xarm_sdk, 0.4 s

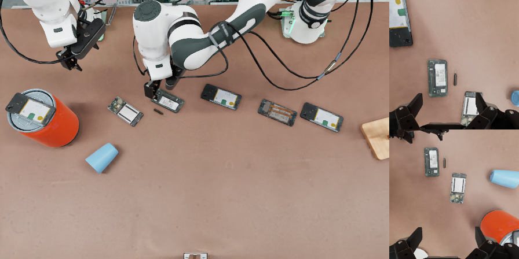R 356 -332 326, 0 -1 -100, 88 -48 0, 89. L 395 -111 187, 9 -3 -100, 87 -47 10, 89. Camera 856 27 1047, -33 -2 -94, 0 100 -2
right.set_servo_cartesian([356.1, -331.7, 325.8, 179.9, 0.3, 61.2])
right.set_gripper_position(850)
left.set_servo_cartesian([394.8, -111.3, 187.4, 174.4, -1.1, 61.6])
left.set_gripper_position(850)

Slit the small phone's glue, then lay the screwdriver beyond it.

finish()
